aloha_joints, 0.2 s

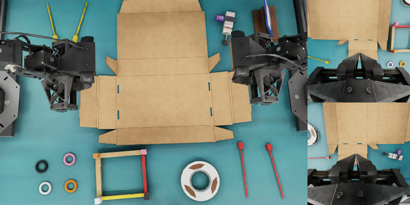R joints -9 -26 53 6 40 -11, 24 -198 123, -1 40 -92, 100 -1 -1, 0. L joints 4 -19 47 -3 38 4, 18 162 123, 1 -40 -91, -100 -4 1, 0. Camera -166 4 766, 21 0 -98, -2 -100 0
[0.076, -0.336, 0.822, -0.053, 0.669, 0.075, 0.00, -0.153, -0.453, 0.927, 0.100, 0.694, -0.192, 0.00]

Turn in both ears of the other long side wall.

[-0.045, -0.344, 0.847, 0.025, 0.675, -0.080, 0.00, -0.005, -0.473, 0.962, 0.010, 0.687, -0.012, 0.00]
